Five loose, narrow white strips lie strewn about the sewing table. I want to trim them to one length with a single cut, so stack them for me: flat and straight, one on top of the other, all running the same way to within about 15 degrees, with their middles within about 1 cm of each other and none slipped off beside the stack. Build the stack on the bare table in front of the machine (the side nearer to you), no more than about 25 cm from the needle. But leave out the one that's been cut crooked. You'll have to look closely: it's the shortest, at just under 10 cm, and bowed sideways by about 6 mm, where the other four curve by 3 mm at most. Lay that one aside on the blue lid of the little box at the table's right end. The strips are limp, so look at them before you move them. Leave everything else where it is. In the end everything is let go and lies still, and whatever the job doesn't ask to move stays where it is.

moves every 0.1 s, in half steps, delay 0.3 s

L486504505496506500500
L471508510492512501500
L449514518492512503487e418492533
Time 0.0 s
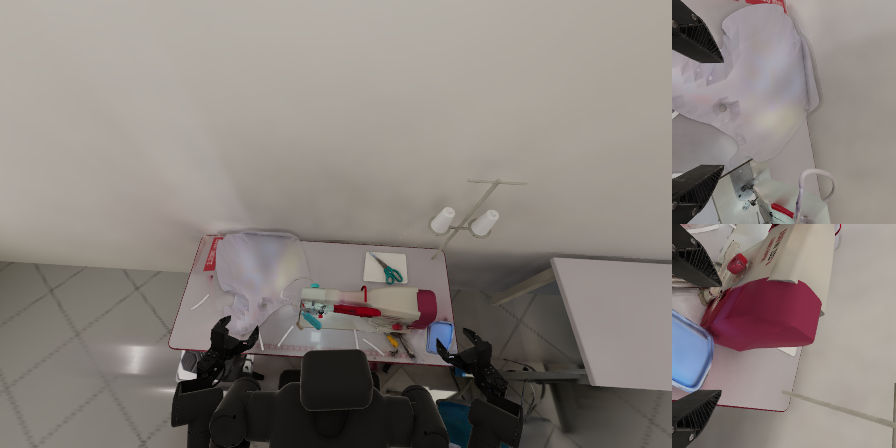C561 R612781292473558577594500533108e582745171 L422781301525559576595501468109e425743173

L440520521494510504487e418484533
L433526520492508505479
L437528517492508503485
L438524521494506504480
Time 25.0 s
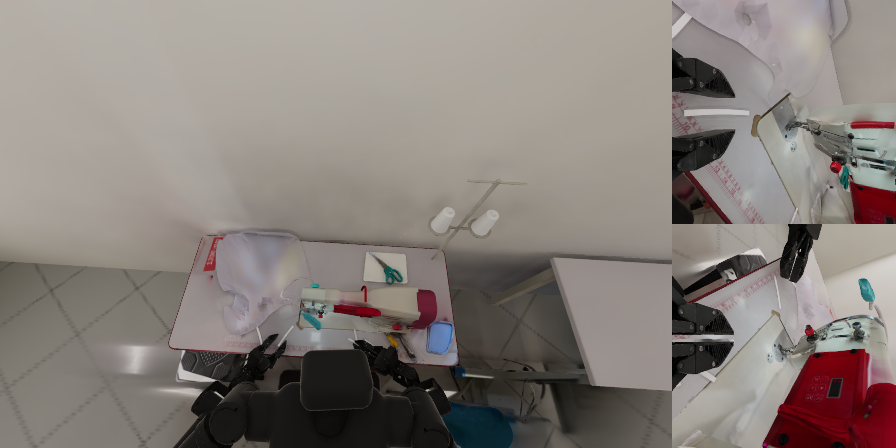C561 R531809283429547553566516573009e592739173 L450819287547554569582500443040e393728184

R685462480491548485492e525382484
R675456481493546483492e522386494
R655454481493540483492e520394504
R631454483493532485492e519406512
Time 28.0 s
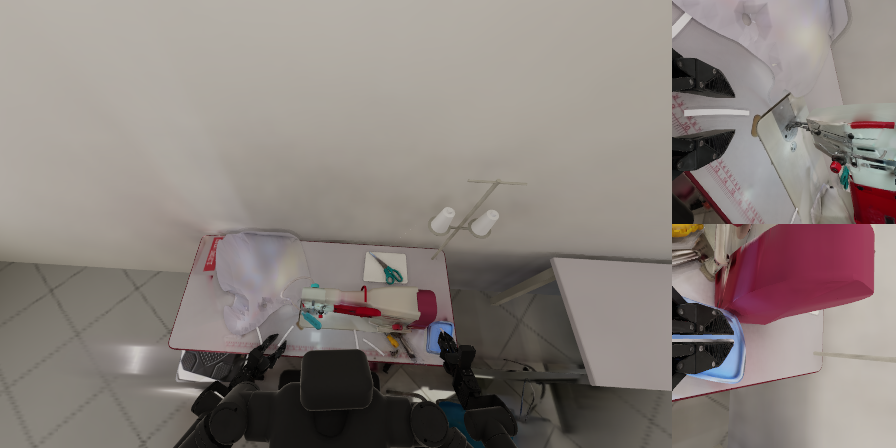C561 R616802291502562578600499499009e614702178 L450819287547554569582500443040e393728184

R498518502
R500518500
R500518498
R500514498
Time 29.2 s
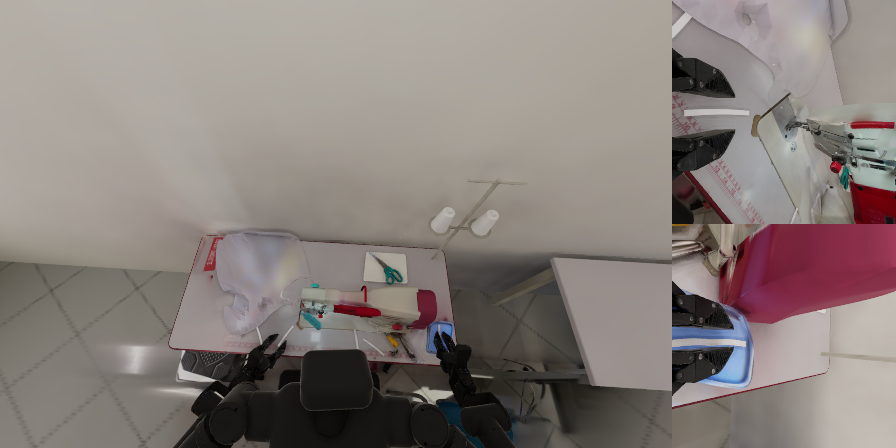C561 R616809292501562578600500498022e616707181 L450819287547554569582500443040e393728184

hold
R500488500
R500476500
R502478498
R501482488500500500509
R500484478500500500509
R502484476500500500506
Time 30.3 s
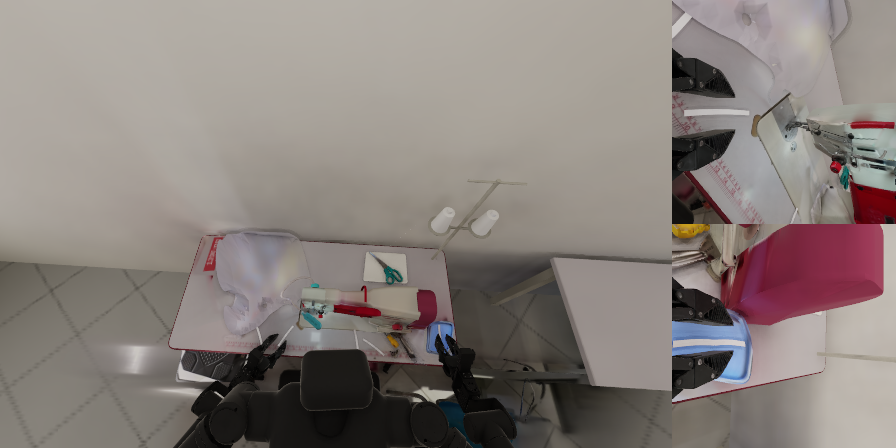C561 R616803289501562579600500499030e614703177 L450819287547554569582500443040e393728184

R501496494
hold
hold
hold
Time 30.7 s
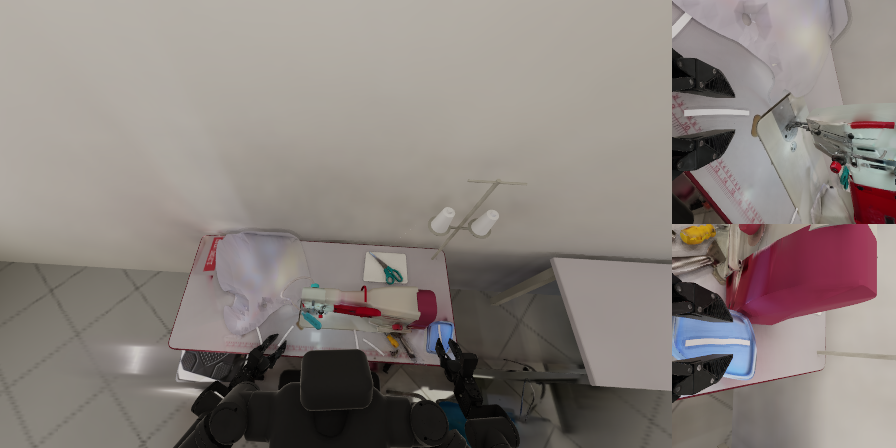C561 R616800285502562578600500498039e611699174 L450819287547554569582500443040e393728184

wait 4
R492500503500496500500e498504498
R474502506504488500500e491518493
R449504510508476501500e483536483
R422514509510466503500e474556480
R402522506512458503500e468572479
R382532500510452505500e462586483
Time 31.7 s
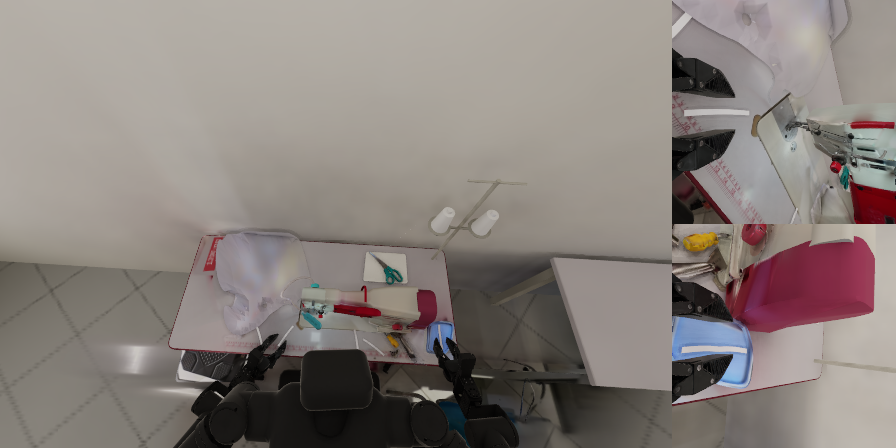C561 R613800285498561579600499503039e610700173 L450819287547554569582500443040e393728184

R369542495508448505500e459594489
R363548491506446503500e458598500
R364548487504448502500e458594507
R374546486502452502500e461586515
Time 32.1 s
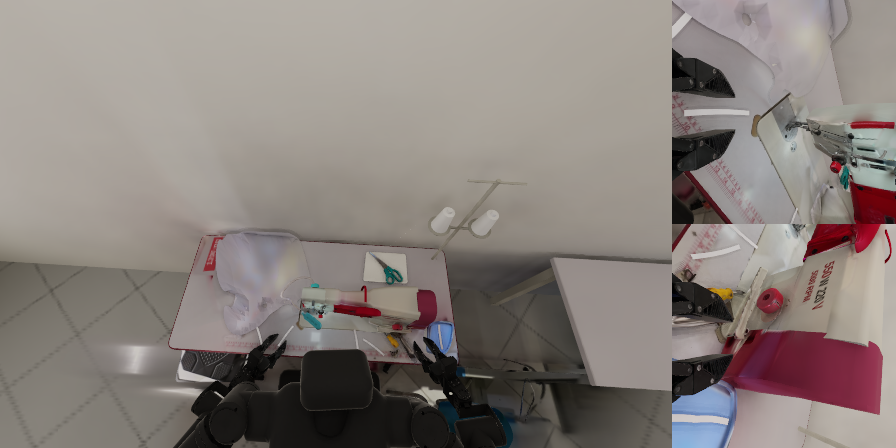C561 R588805285466555576591500541039e603716169 L450819287547554569582500443040e393728184

R393540489500458502500e467576519
R419530493500468500500e473558518
R452518498500482500500e483536513
R480508502e495514506
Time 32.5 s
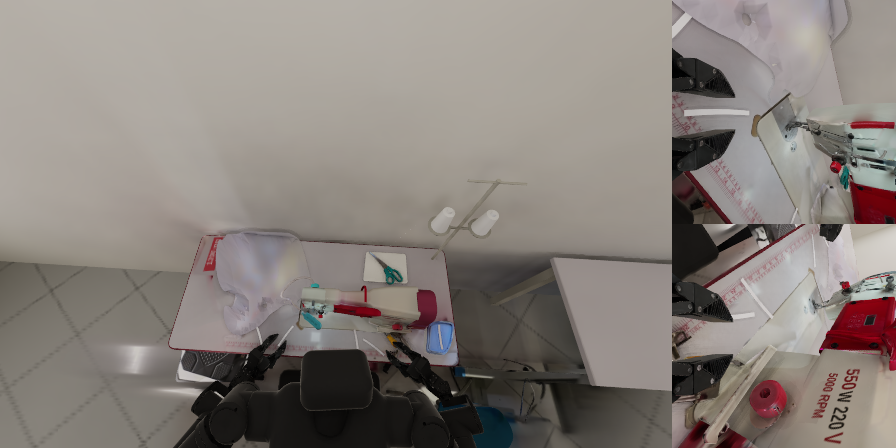C561 R563815280441554560571500570039e595732170 L450819287547554569582500443040e393728184

R496504502
hold
hold
hold
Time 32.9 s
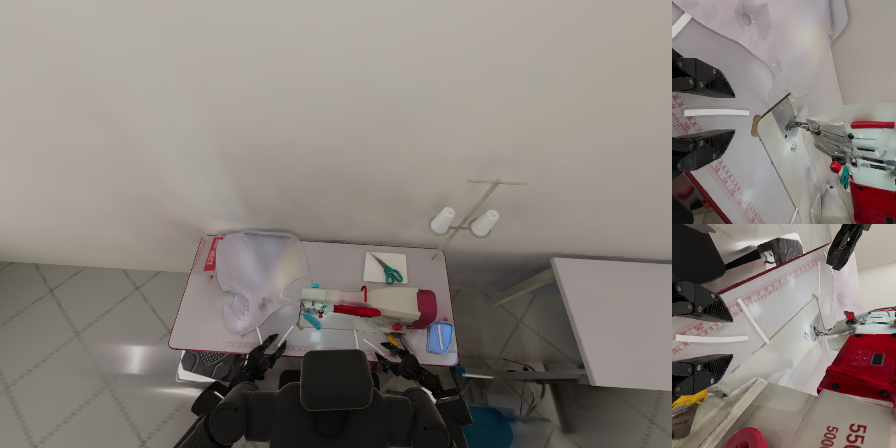C561 R552819279432554550559499580039e592740172 L450819287547554569582500443040e393728184

R493510507
R485516511
R481518514
R485514511
R487516511500500500488
R487522511500502500488
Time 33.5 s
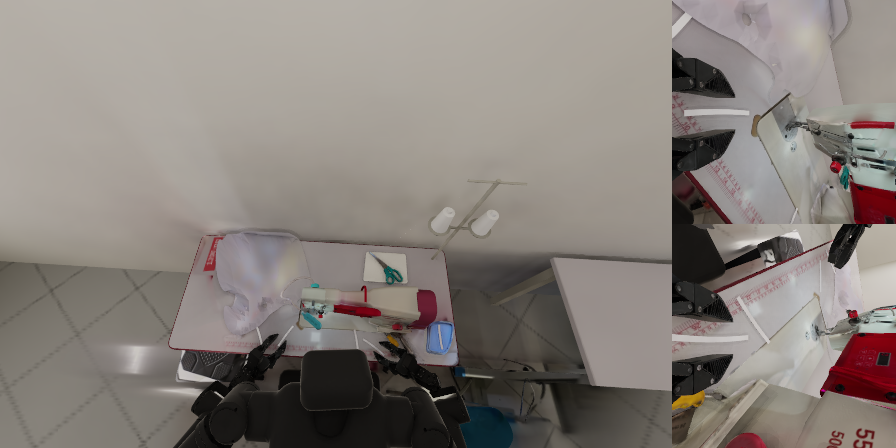C561 R550821281432554550559500580039e592742174 L450819287547554569582500443040e393728184

R491516509500502500491
R492512505500500502493
R494514504500500500495
R494514502
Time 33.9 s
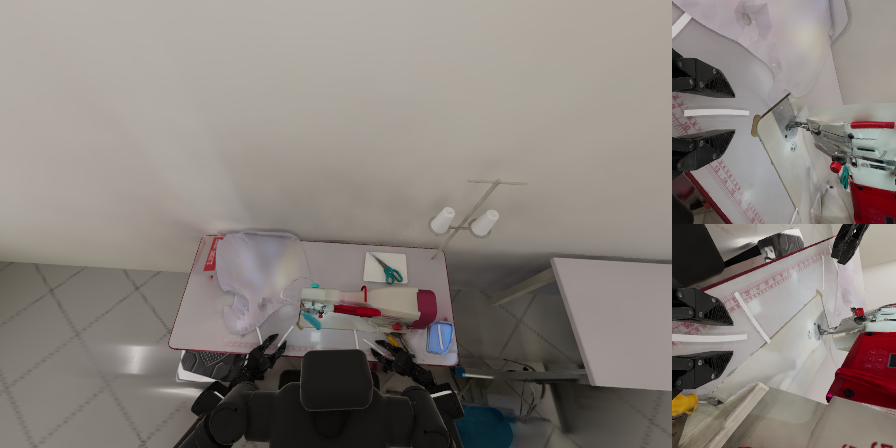C561 R548825283433554550560499580030e591745176 L450819287547554569582500443040e393728184

R496512502
R498510500
R498506502
R500504500500500500475
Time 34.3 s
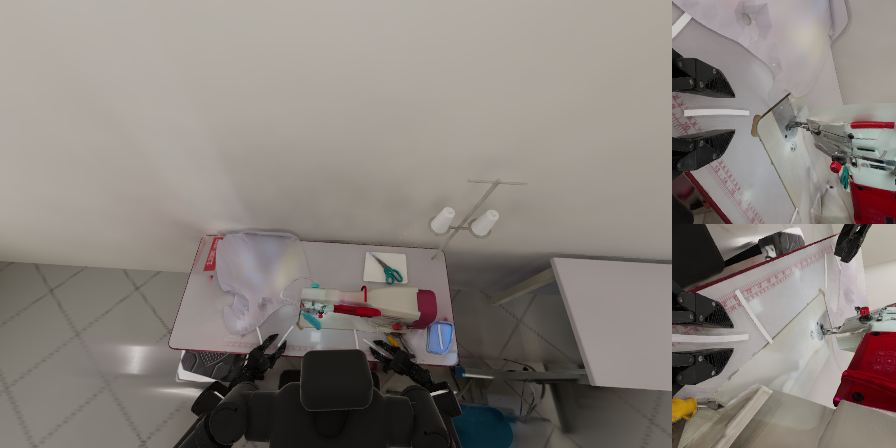C561 R547827283433554550560500580025e590747177 L450819287547554569582500443040e393728184

R500504498500500500475
R502504498500500500485
R502504498498500500492
R502504498498500500492
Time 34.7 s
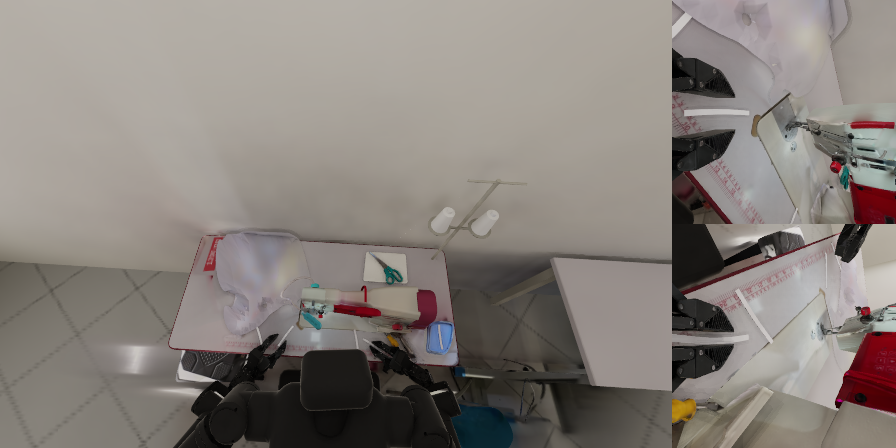C561 R547828284433554551560499580012e590747177 L450819287547554569582500443040e393728184

R502504498500500500492
R502492498
R502480498
R500470500
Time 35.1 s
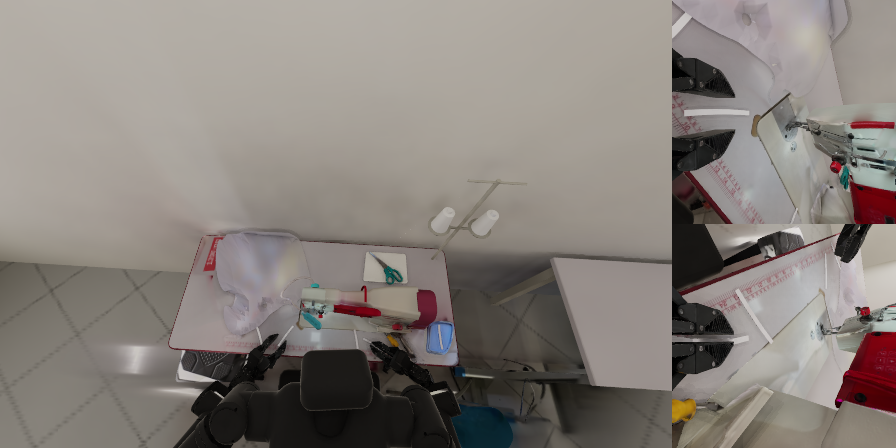C561 R547828284432554551560499580009e590748177 L450819287547554569582500443040e393728184

R498466504
R492468503
R486468501
R484466501
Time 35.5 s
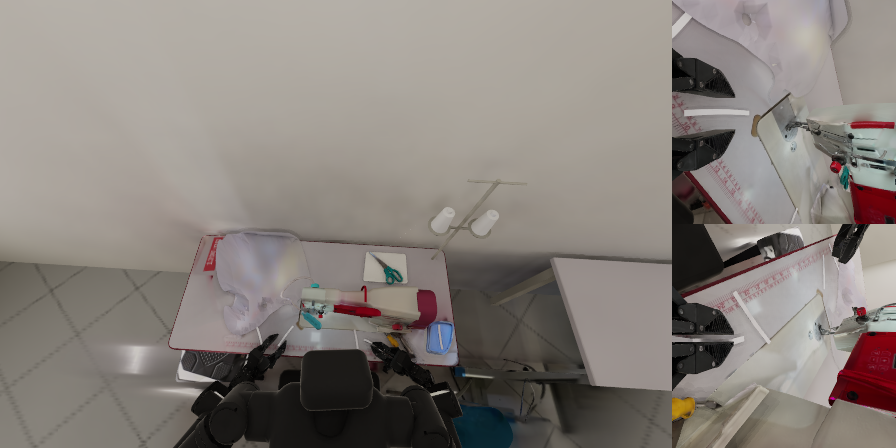C561 R547826283433554550560500580009e590746176 L450819287547554569582500443040e393728184

R484468503
R484470503
R484468503
R484468501
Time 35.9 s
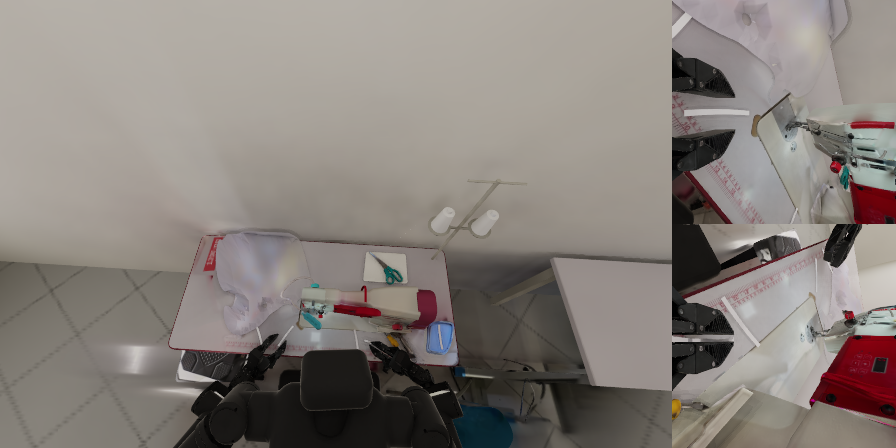C561 R545820283433554550560500580009e590743174 L450819287547554569582500443040e393728184

R484470501
R492480503
R498488504
R498492502
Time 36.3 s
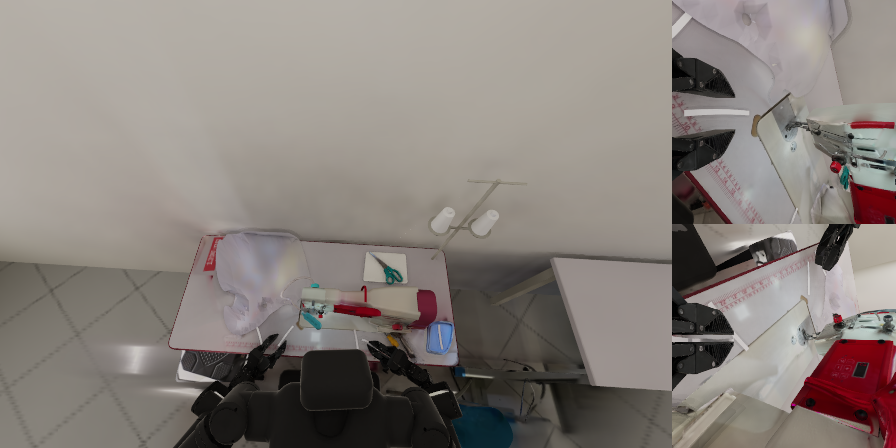C561 R542815283433554550560500580009e590742172 L450819287547554569582500443040e393728184

R498492502
R498494502
R498496502
R498496502
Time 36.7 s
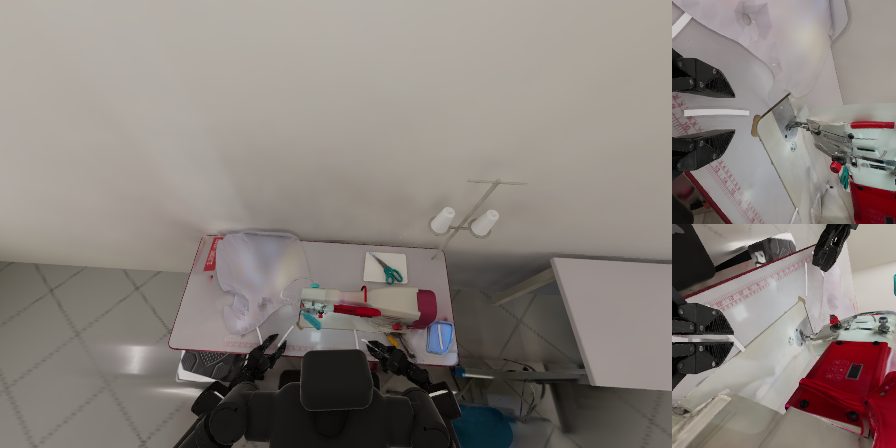C561 R541813283433554550560500580009e590741172 L450819287547554569582500443040e393728184

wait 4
R486502501498496500492e496508504
R448510500498486502492e492532519
R398514503499472506492e483558540
R362516502499458508492e475578560
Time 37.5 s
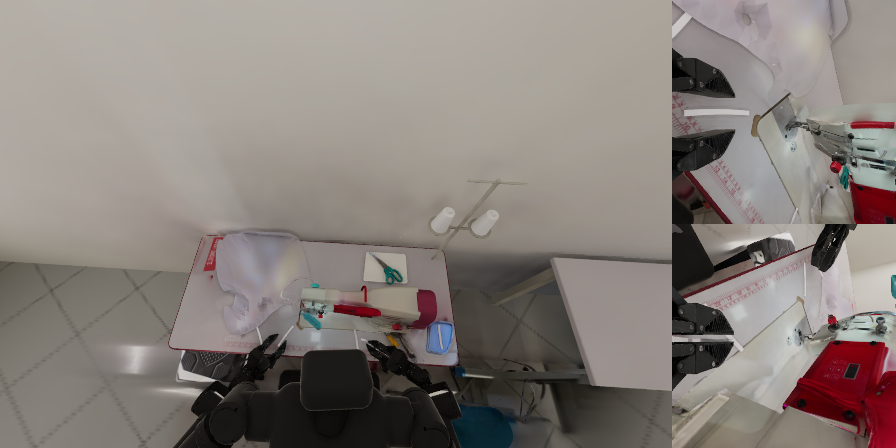C561 R540813283432554550559500581009e589742173 L450819287547554569582500443040e393728184

R348508503502452506492e472586577
R352502500504450502492e471580585
R369496497504452498492e473568585
R402494498504460496492e478552574
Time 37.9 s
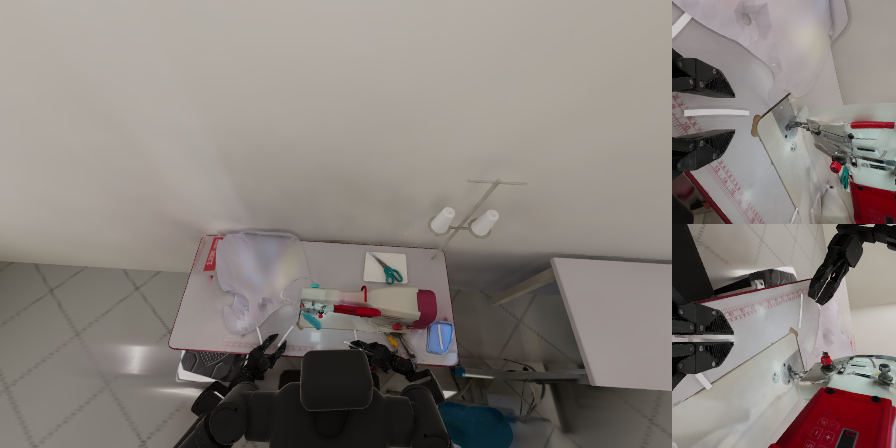C561 R519816282421553531538502592009e586753181 L450819287547554569582500443040e393728184

R440494499504476498492e486530549
R476498502502492500492e496512520
R494502499
R500504496
